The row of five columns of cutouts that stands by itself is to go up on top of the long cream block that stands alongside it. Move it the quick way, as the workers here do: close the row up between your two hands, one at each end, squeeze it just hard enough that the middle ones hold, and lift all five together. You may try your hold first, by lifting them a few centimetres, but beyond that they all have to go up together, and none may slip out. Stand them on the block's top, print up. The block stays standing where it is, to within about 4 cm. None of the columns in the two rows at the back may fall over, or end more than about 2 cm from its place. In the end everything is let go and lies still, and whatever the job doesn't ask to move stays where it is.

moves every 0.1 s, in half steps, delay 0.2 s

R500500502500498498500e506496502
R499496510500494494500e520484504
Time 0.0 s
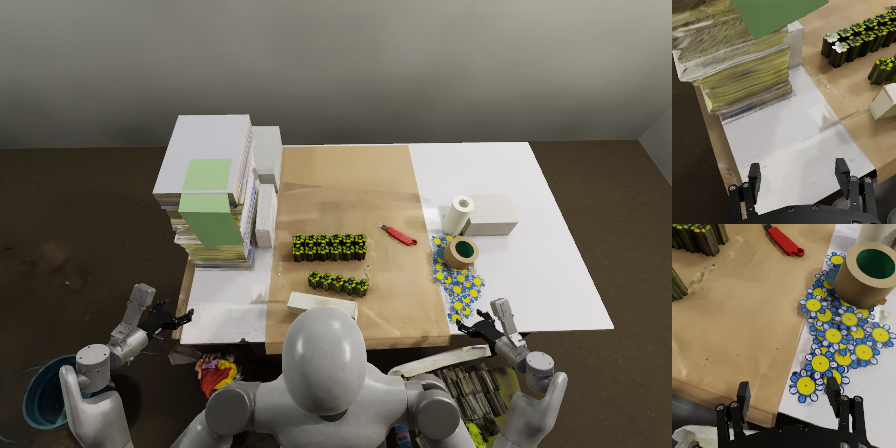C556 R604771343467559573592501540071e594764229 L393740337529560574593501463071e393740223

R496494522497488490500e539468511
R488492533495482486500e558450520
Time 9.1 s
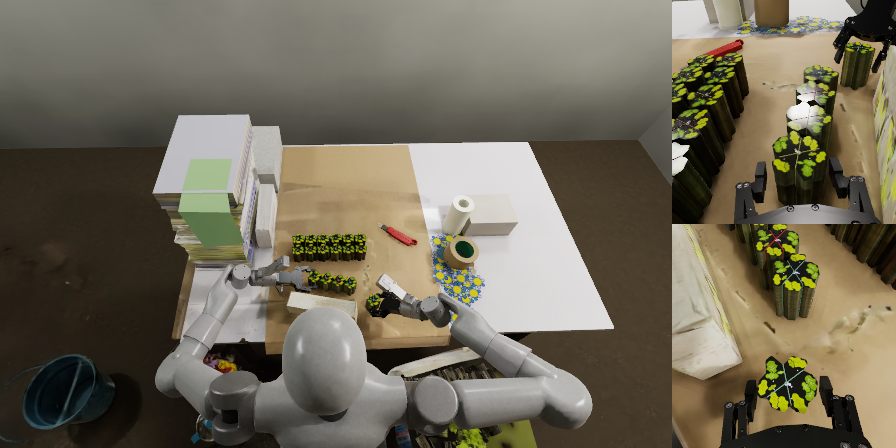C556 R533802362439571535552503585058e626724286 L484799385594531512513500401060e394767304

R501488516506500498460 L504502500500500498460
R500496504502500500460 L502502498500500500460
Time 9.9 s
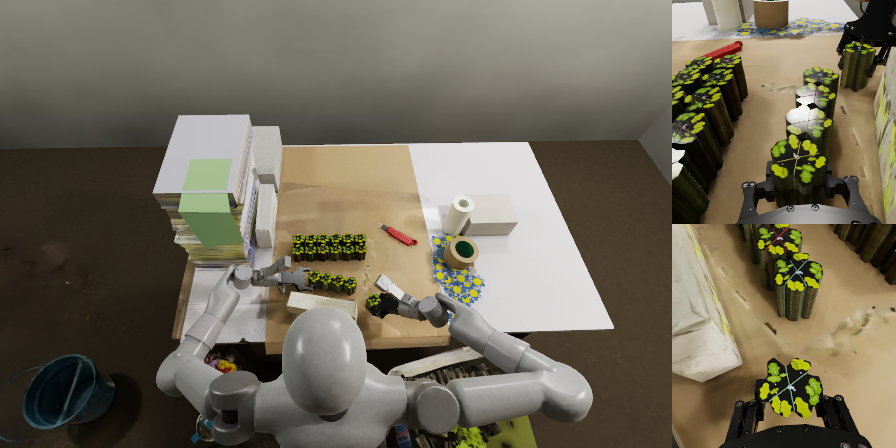C556 R533801365439571535550500587042e626722290 L485799385594531512513500401041e394767304

R494496523500492500490
R488498525500490500490
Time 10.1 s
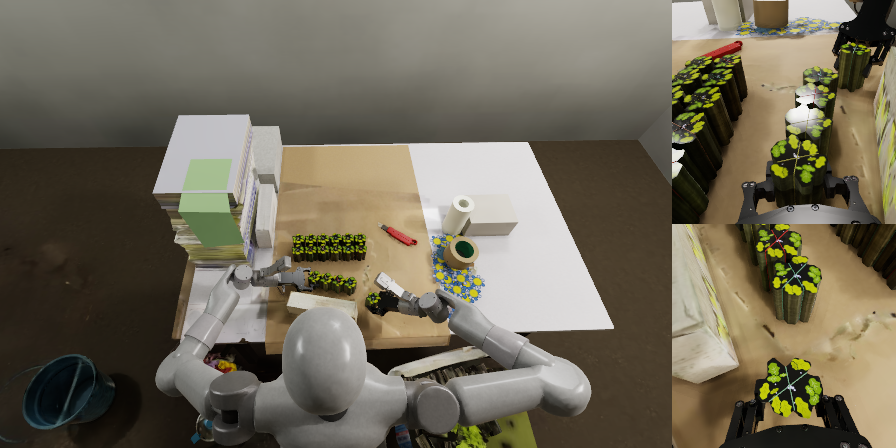C556 R532800367438571534548500588042e625721292 L485799385594531512513500401041e394767304

R491498519502492498490 Le494490504
R491500515500492500490 Le494490504
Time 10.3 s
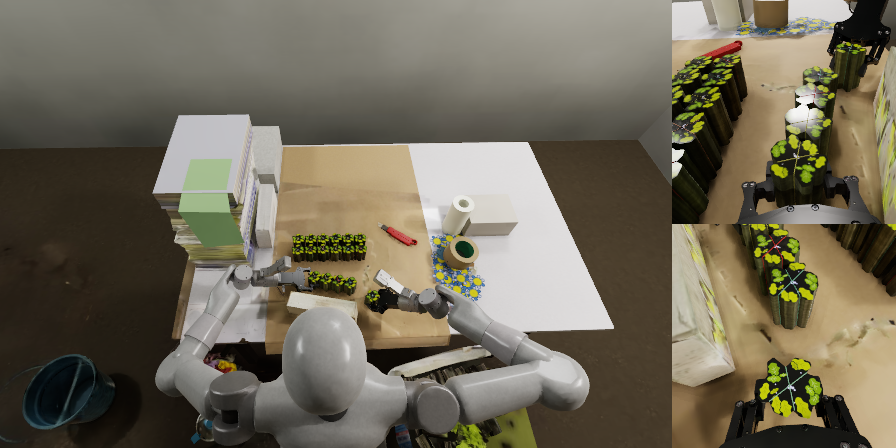C556 R531800369437571532545500589042e624720295 L485799385594531512513500401041e393767304

R488500521500490500490
R484500525500488500490
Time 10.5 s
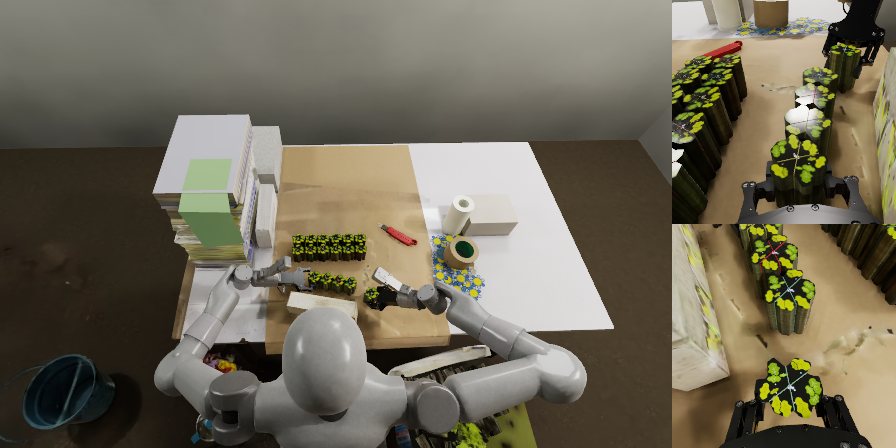C556 R531800370436571530543501590042e623719298 L485799384594531512513500401041e393766304

R480498522500486500490
R482500521500486500490
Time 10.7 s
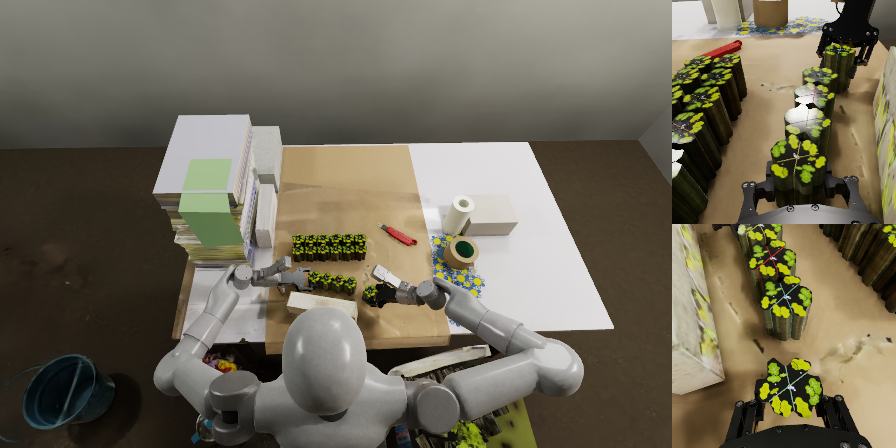C556 R529800373435571527539501592042e622718302 L485799384594531512513500401041e393766304

R479500520502486500490
R487502511502492498490
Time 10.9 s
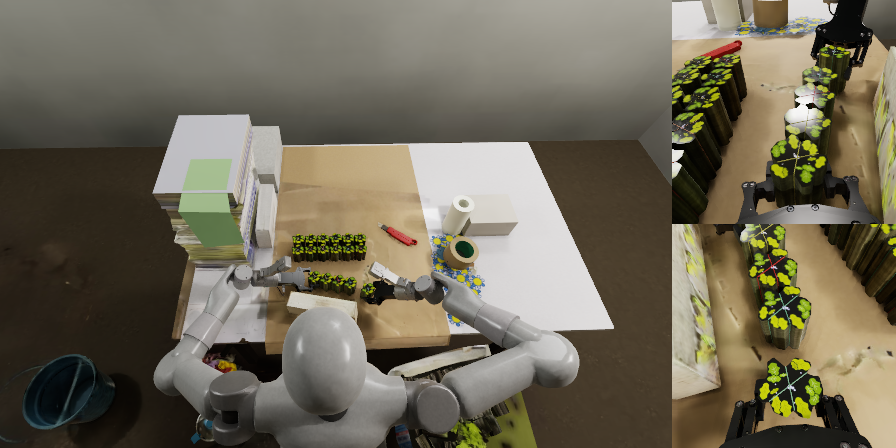C556 R527800375433571524534501594042e620717306 L485799384594531512513500401041e393766304

R487500509500492498490
R485500511500492500490
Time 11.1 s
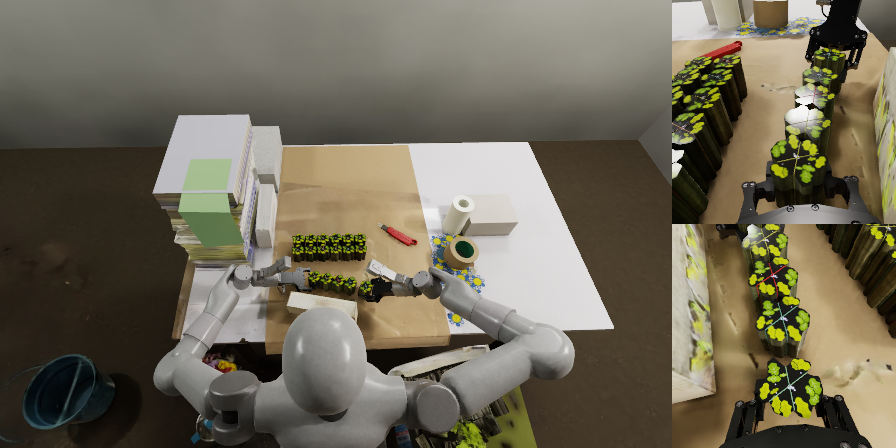C556 R526800376433571522531500595042e618716309 L485799385594531512513500401041e393766304

R485498511500494500490
R488502503 L504502500
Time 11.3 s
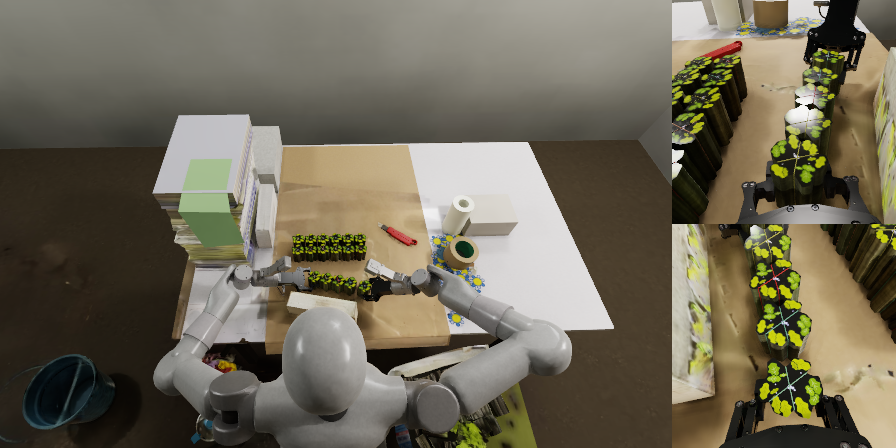C556 R524800378432571520528500596042e617715311 L485799385594531512513500401041e393766304

R488502503 L508502499
R488502503 L510502497
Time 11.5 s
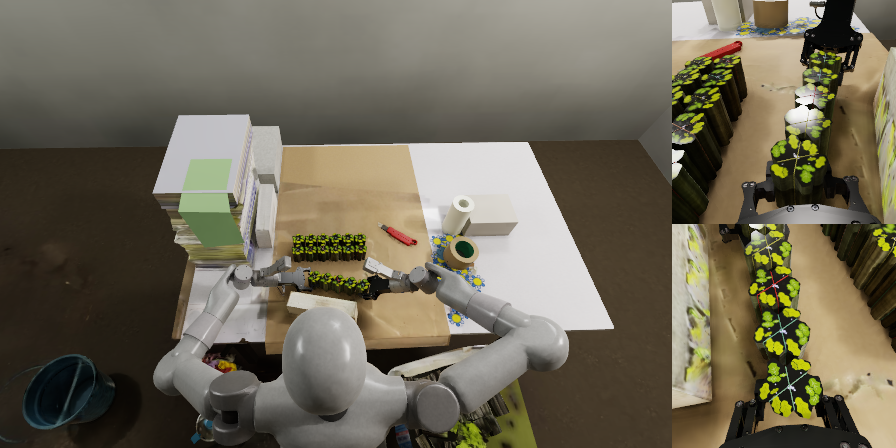C556 R523800378432571519528500596042e616715312 L485799385594531512513500401041e393766304

R488500503 L512500497
R490500503 L512502497
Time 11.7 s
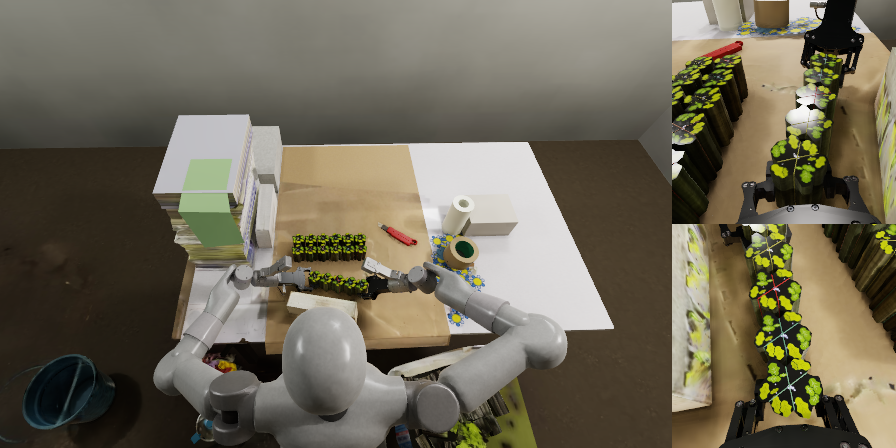C556 R522800378432571519528500596042e616715313 L486799385594531512513501401041e393766304

R492500501 L510502497
R494500500 L508502495
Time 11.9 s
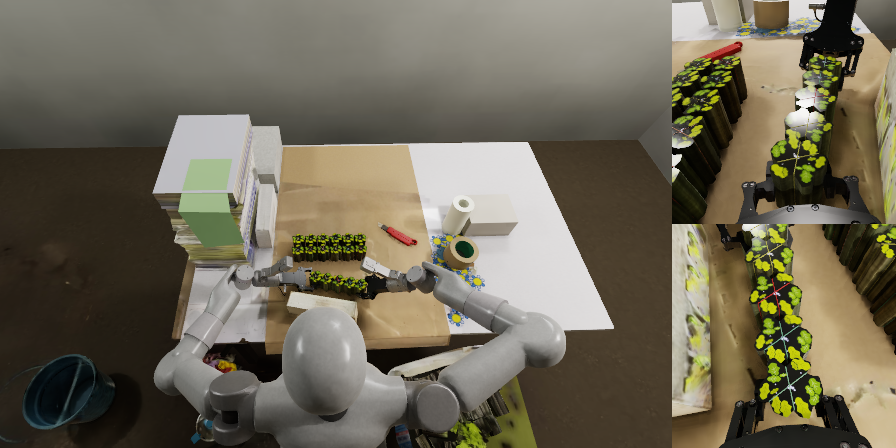C556 R521800378432571519528500596042e615715314 L487799385594531513513501401041e393766305

R494498500 L508502495
R494498500 L508502495
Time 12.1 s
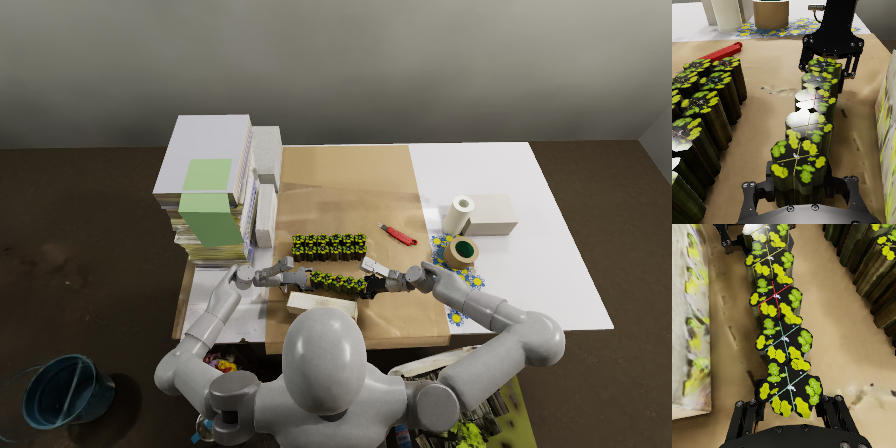C556 R521800378432571519528500596042e615715314 L487798385594531513513501401041e393766305

R494500500 L506504496
R494496500 L506500496
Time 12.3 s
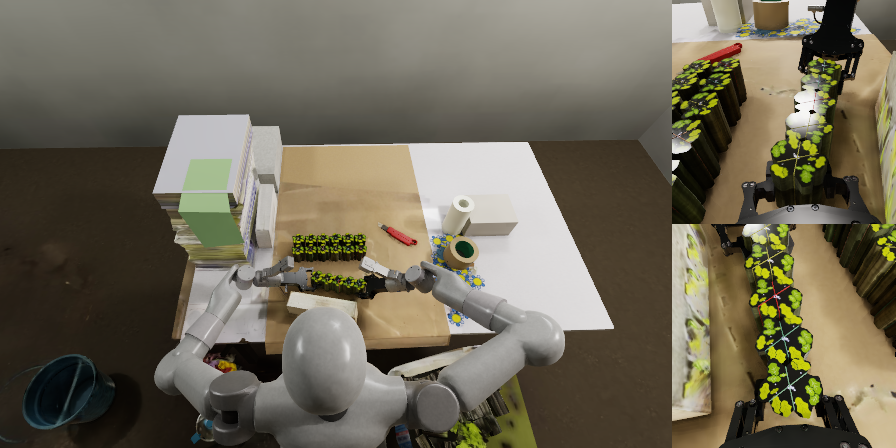C556 R521800378433571519528500596042e615715314 L487798385594531513513501401041e393766305

R494492500 L506494496
R496482498 L506486496
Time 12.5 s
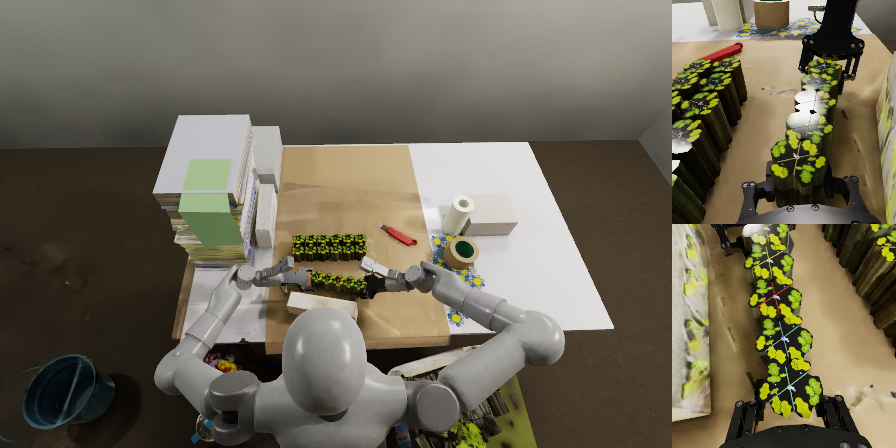C556 R521800379433571520528500596042e615715314 L487798385594531513513501401041e393766305

R494474498 L506478496
R492466501 L504470498
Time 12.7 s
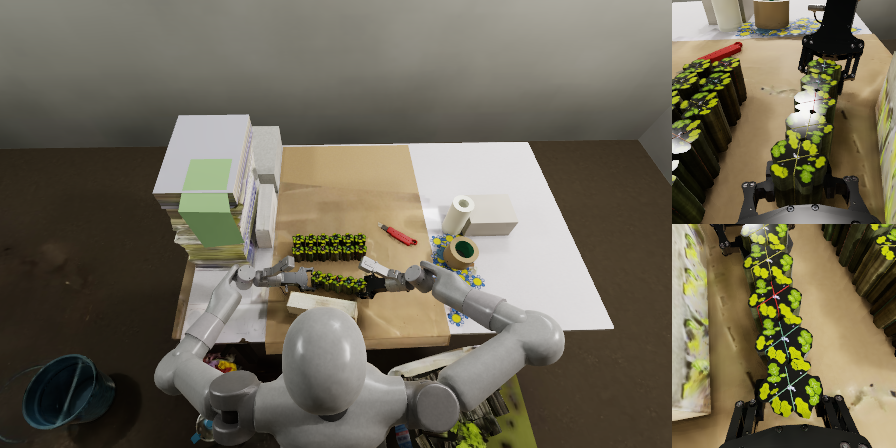C556 R521800378433572519528500596042e615715314 L487798384594532512513500401041e393766305

R492464501 L504468500
R494474500 L504478500
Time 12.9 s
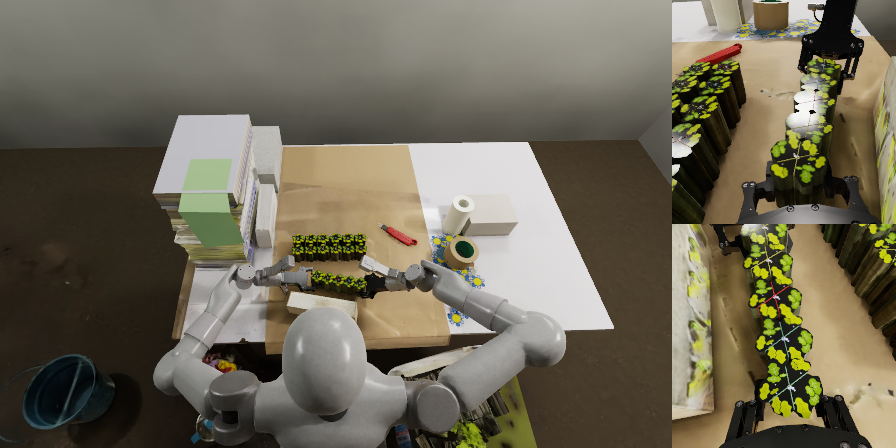C556 R521798378433572519528501596042e615714313 L487796384594532512513500401041e393765305

R494486500 L504490498
R494492500 L504496498
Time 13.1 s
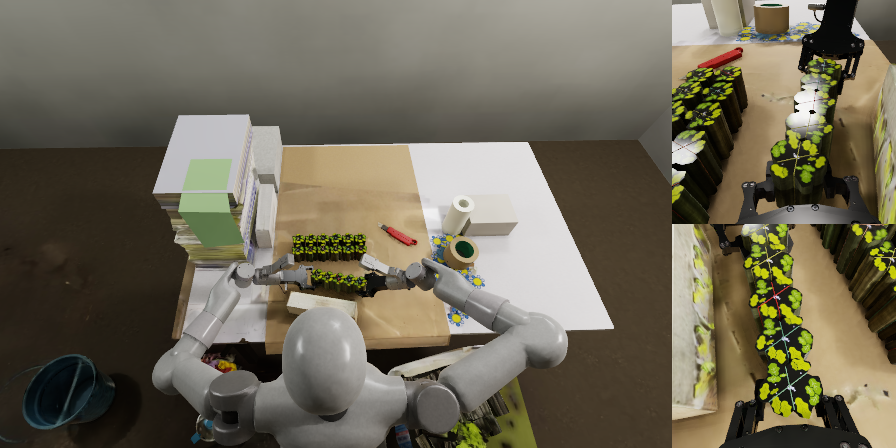C556 R521795379433572519528500596042e616713313 L488793384594532513513500401041e392765305

R494492500 L504496498
R494494500 L504496498
